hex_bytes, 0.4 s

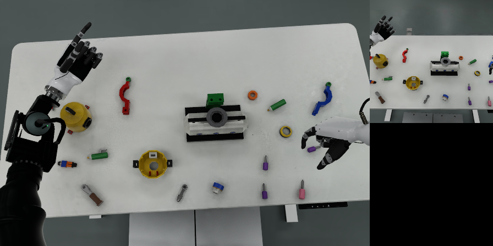R 311 800 166, -57 64 -52, -39 34 86, 54, tips -42 114 191, -42 184 204, -49 122 151, -69 128 142, -89 134 133. L -242 700 450, 44 -73 52, -7 55 83, 103, tips 35 64 194, 36 194 203, 44 111 155, 65 115 148, 87 119 142. Camera 959, 0 95 30, 100 0 0

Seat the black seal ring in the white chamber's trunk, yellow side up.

76290780D75D7217B46B1800800800800800800800800800800800800800800800800800800800800800000800800800800800800800800800800800800800800800
